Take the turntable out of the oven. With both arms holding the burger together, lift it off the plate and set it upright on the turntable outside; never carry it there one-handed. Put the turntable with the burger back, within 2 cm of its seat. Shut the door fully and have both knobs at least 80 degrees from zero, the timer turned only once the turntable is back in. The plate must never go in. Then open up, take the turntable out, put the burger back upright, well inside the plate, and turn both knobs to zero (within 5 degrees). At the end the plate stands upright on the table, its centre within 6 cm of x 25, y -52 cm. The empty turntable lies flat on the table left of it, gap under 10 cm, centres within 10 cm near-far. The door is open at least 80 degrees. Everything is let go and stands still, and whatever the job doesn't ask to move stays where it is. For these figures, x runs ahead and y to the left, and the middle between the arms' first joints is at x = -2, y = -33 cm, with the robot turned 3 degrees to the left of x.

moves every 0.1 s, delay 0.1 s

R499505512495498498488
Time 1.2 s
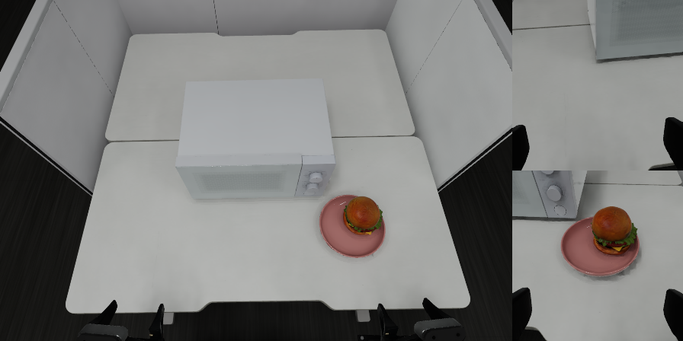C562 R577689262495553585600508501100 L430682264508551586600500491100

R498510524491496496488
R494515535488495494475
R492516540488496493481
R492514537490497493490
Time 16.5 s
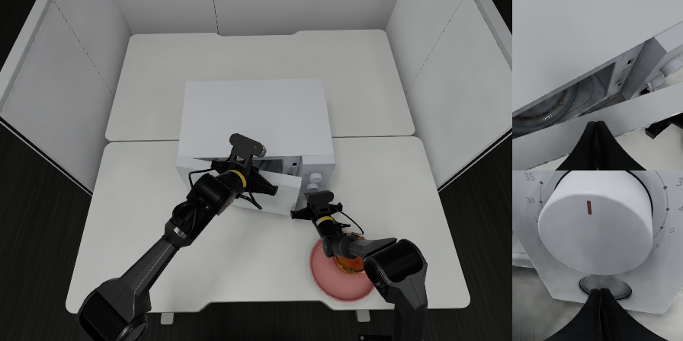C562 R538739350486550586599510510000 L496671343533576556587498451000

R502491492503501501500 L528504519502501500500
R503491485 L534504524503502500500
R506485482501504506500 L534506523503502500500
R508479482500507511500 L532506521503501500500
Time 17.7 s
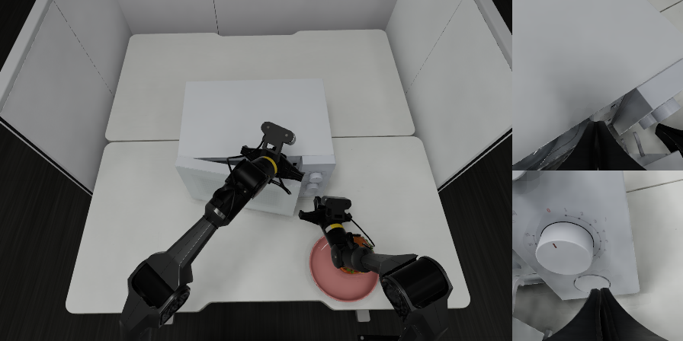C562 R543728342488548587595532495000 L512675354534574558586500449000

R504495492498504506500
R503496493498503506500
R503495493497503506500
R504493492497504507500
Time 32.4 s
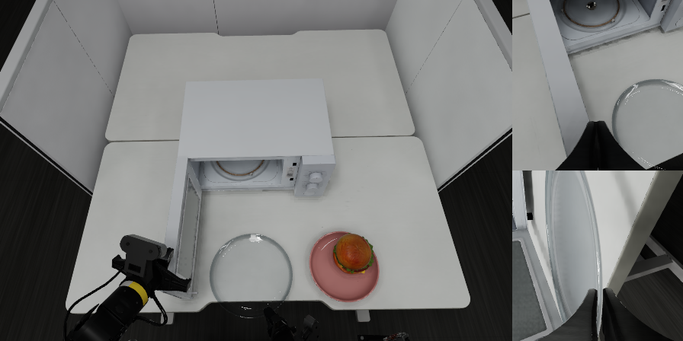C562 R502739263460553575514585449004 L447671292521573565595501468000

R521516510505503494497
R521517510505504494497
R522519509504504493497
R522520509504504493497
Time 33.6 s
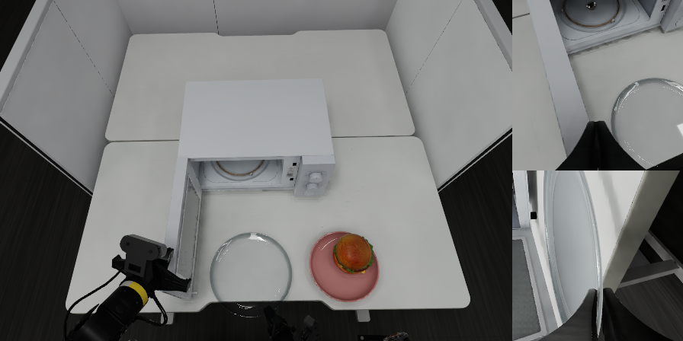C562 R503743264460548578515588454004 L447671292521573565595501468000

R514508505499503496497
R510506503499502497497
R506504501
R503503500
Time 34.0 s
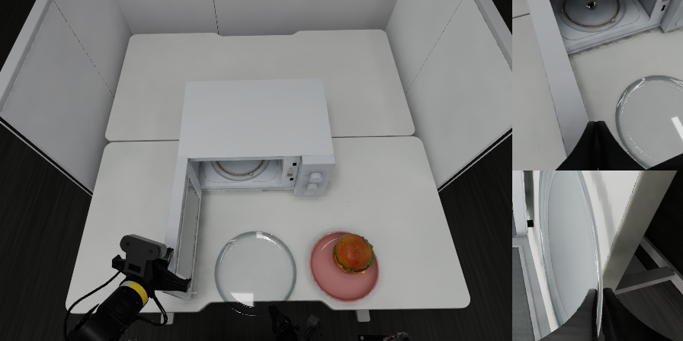C562 R506745265463549579516587453004 L447671292521573565595501468000

R502502500
R501502500
R501502499
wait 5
R500501500500500499521
R500501500500500499521
R499500500500500500515
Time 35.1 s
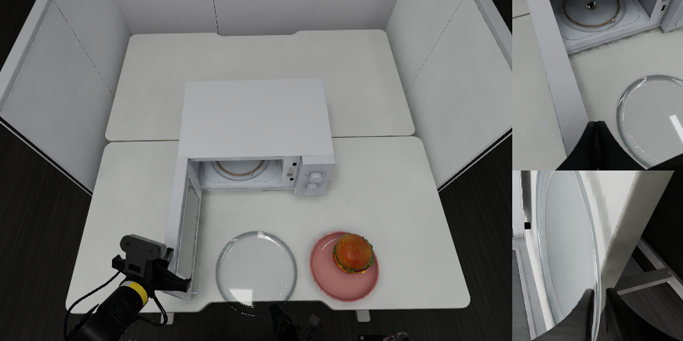C562 R507746265464550579517586453015 L447671292521573565595501468000

R497498499
R497498499
R497498499
R497498500
R502494491
R507489483
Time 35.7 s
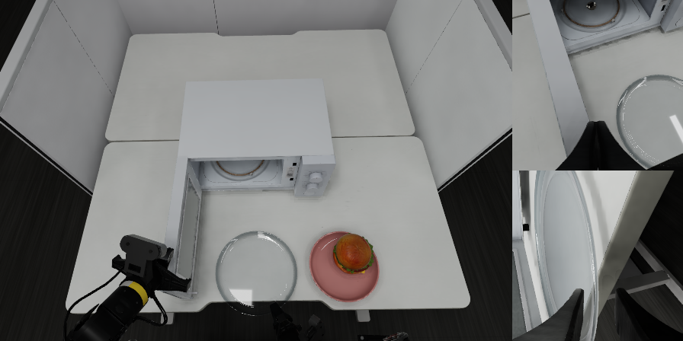C562 R507746265465551579518586453023 L447671292521573565595501468000

R510486483496500501500 L513500504499506502514
R511485489491499500500 L527500509497511504510
R510489501486499499509 L539502512496516505518
R508494509483498499509 L545504512495518504511
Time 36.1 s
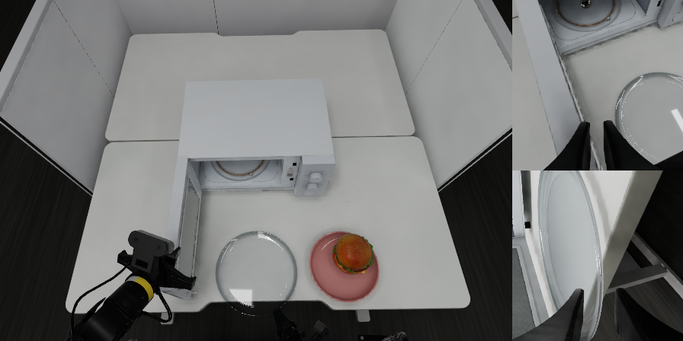C562 R510741261463554576517584448025 L452671293522575562593504463013

R505497512484498499505 L542504510496516502507
R504496512484497500508 L542506509496516502514
R505495512484496500508 L543509509496516502514
R507494512484496500500 L542509509497516502508
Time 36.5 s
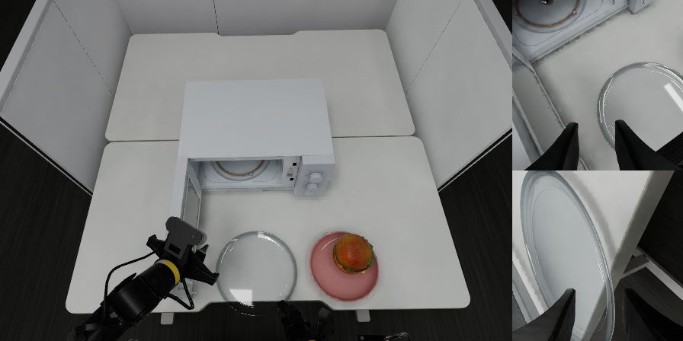C562 R513739266463566565516573434037 L465675297527581552585506447030

R509493513484496501509 L543511508496516502515
R511492513484497502509 L544513508496515502514
R512490514484497503505 L544515508496515501507
R508493508489496502500 L531510505498511500500
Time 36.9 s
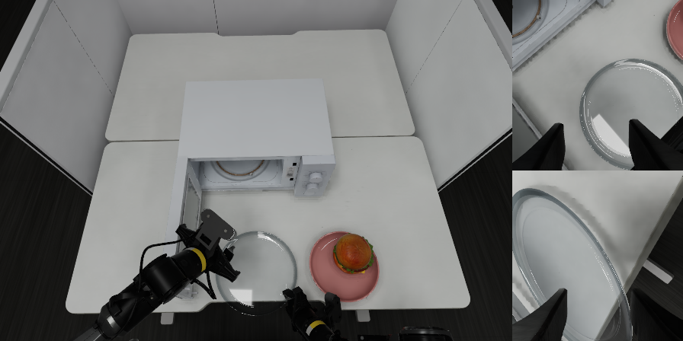C562 R517736272461576552514561422047 L478680300530585542574507433048

R511491510490496502512 L531511505498511500514
R515486515489497503512 L534513505498512500514
R520482520486498503507 L541516506497514500508
R514487512490497502500 L531511504498510500500
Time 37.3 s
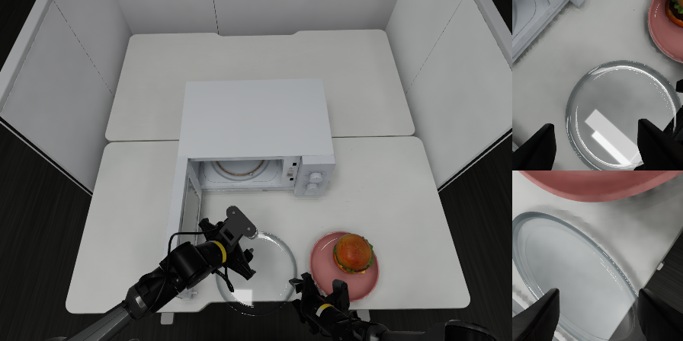C562 R523733277459581542511550414058 L488685301532588535565506424061

R514485512491496502512 L531512504498510500513
R516480518492498502511 L534514504498511500513
R521476524491499502506 L539519505497514500507
R515481516494498501500 L530513503498510499500
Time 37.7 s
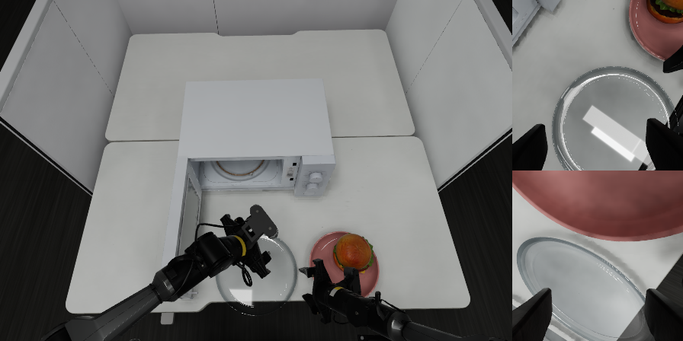C562 R529728283456584532509539409069 L498691303533590528555505417074

R518483514494498500506 L530514503499510499500
R523482516493499500506 L533515504499511499500
R530478521492500499500 L539519505499513499500
R521483514495499499500 L530513503499510498500
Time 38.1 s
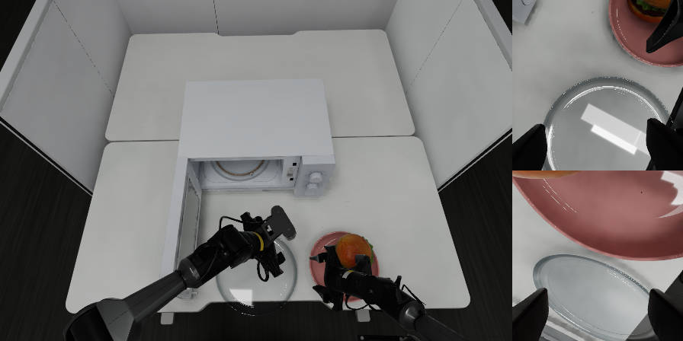C562 R537723289456586525507531405075 L508698304534592521545504411074

R524485511494499499500 L530514502499510498500
R529485512493500499500 L532515503499511498500
R535482516492501499500 L538519503499512498500
R525488510494499499500 L529514501499509498500
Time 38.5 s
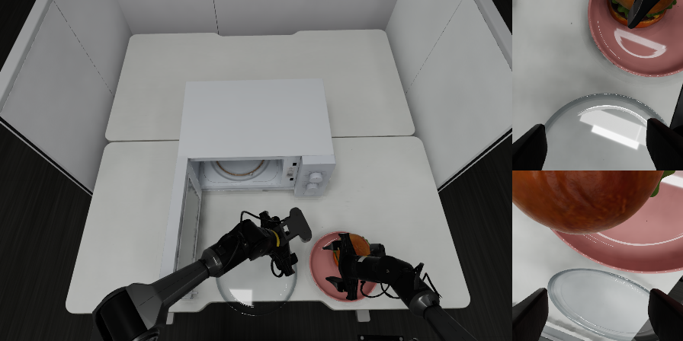C562 R546718295457588520504524403075 L517705305535592515534502406074

R527492508492500499500 L529515501500509498500
R532494508490500499500 L532516502500511498500
R539493510489501500500 L537520502500513497500
R528495506492500500500 L527515500500509497500
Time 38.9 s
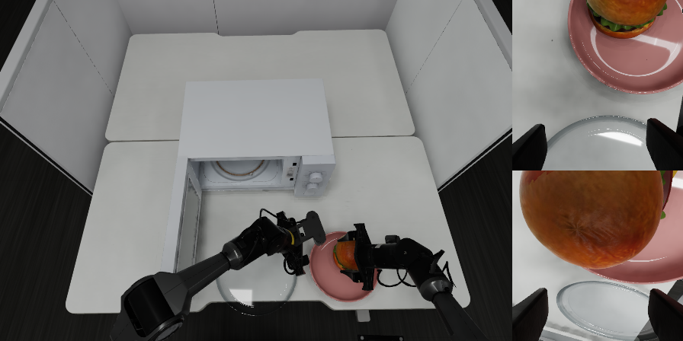C562 R556716299457590513502515401075 L527712305536593510523501403074

R529499504492500500500 L527516499500509497500
R533502505491501500500 L531517500500510497500
R540505507489501500500 L537521501501512496500
R530503505492500500500 L527515500500509497500
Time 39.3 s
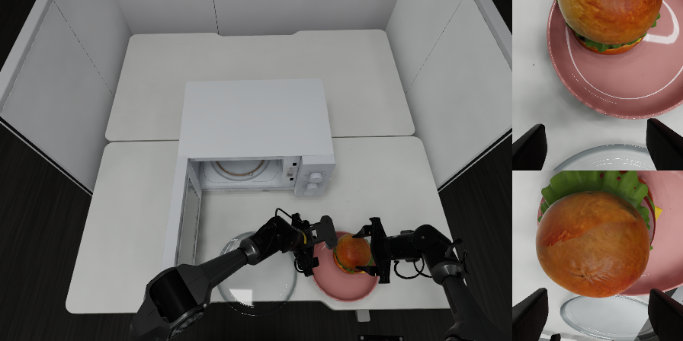C562 R567716301457590506499506400075 L535720305538593505511501401074

R527509503493499501500 L521511498500508497500
R525512502494499501500 L517507499500506497500
R526514503494499501500 L516506499500505497500
R523513502495499500500 L514506498499505498500
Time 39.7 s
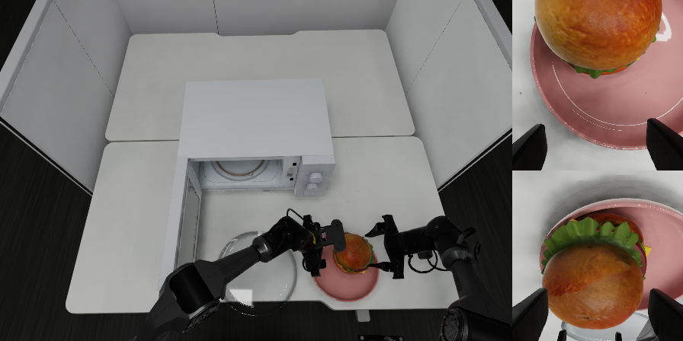C562 R576720303456590499497498400075 L542726305539592502503501400074

R518509501496499500500 L511503497499504498500
R513508500497499500500 L507499497499502498500
R510506500 L504497497
R509506500 L503496497
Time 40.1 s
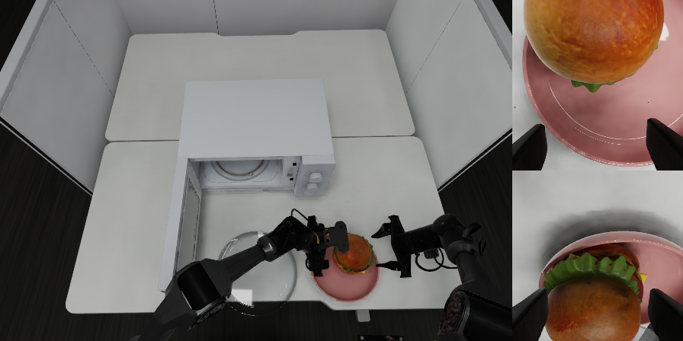C562 R582724303456590496497494400075 L544728305540592500500501400074

R508505501498499500500 L503496497
R508505501 L503496497
R508505502 L502496498
R509505501 L502496498
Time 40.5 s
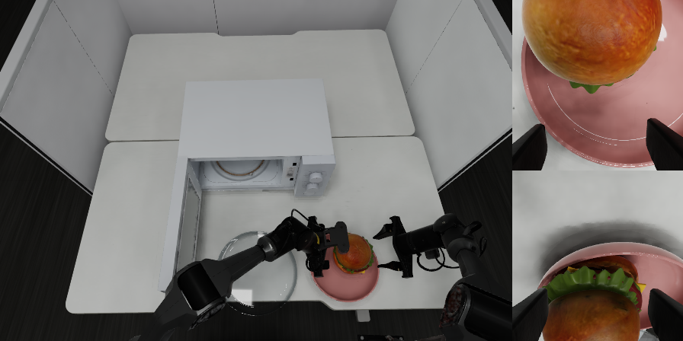C562 R584726303455589494497492400075 L545728305540592500500500400074

R508503502 L501496499
R506501502 L501497500
R504499502 L500497500
R503499502 L500498500
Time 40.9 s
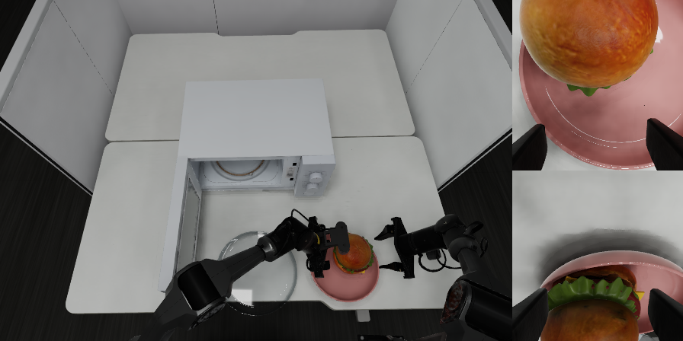C562 R585727303455589493497491400075 L545728304541591499499500400074

R503499502 L500498500
R503499502
R502499501
hold
hold
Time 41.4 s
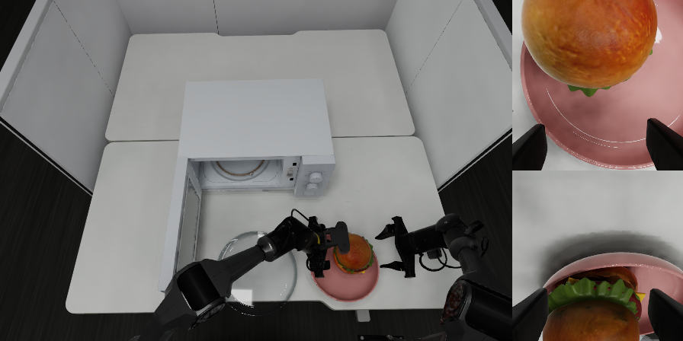C562 R586727303456589494498492400075 L545727304541591500499500400074

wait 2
R495509500 L505510500
R491519501 L511519501
R484524500 L517524501
R479524499 L521527502
